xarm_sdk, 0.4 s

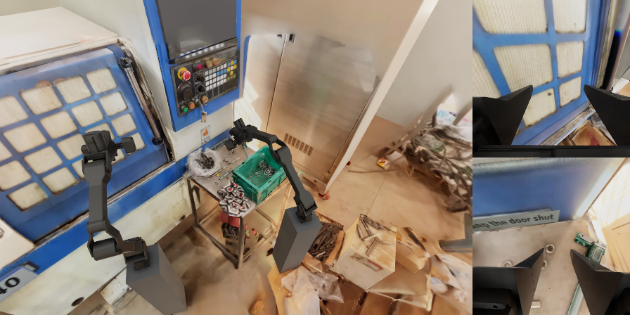R 585 -198 52, 56 22 -80, 36 -93 0, 42. L 357 398 414, 95 -1 -32, -1 -100 1, 86. Camera -464 99 1047, 67 -19 -72, -28 -96 0
right.set_servo_cartesian([584.5, -197.6, 52.4, 179.9, -36.7, 21.3])
right.set_gripper_position(415)
left.set_servo_cartesian([356.6, 398.3, 413.7, 178.4, -71.6, 1.1])
left.set_gripper_position(847)

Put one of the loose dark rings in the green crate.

right.set_servo_cartesian([582.8, -184.8, 51.4, 179.9, -36.4, 26.5])
right.set_gripper_position(417)
left.set_servo_cartesian([356.5, 398.3, 413.8, 178.4, -71.6, 1.1])
